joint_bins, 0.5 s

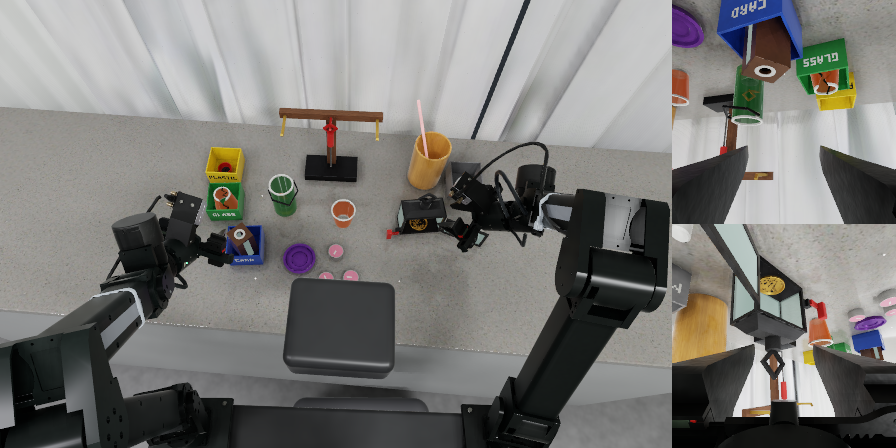R joints -11 116 61 -13 -44 -58, 406 -215 126, 37 61 -70, -82 57 6, 55. L joints 14 80 26 12 24 22, 337 264 183, 74 -23 -63, 30 95 0, 55. Camera -17 17 920, 45 1 -89, 2 -100 0

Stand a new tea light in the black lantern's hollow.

152 119 73 204 113 152 168 128 128 128 128 128 128 168
